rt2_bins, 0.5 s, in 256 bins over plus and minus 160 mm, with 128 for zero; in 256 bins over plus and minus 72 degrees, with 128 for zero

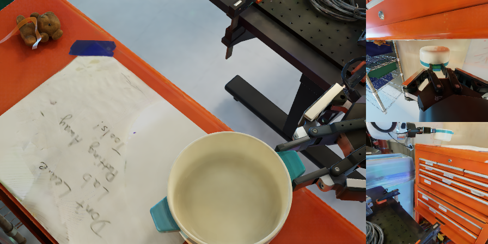R 656 234 406, 93 -35 6, 35 94 0, 35. Camera 871 305 874, -31 -35 -88, -75 67 0

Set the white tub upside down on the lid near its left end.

0 128 143 139 88 147 130 255
